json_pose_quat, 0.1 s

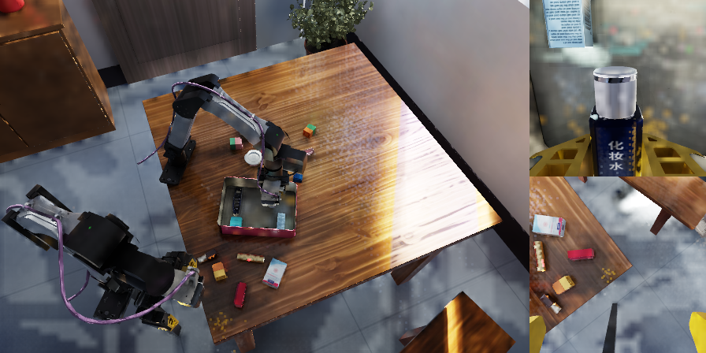R 273 -277 311, 46 0 -89, -1 -100 -1, 93. L 370 162 48, 5 -16 -99, -99 -16 -3, 26. Camera 495 -430 1084, -14 53 -84, 97 24 -1
{"right": {"position": [0.273, -0.277, 0.311], "rotation": [0.003, -0.972, 0.007, -0.235], "gripper": 0.093}, "left": {"position": [0.370, 0.162, 0.048], "rotation": [0.044, 0.758, -0.647, 0.074], "gripper": 0.026}}

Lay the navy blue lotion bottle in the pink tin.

{"left": {"position": [0.371, 0.160, 0.026], "rotation": [0.050, 0.759, -0.645, 0.065], "gripper": 0.021}}
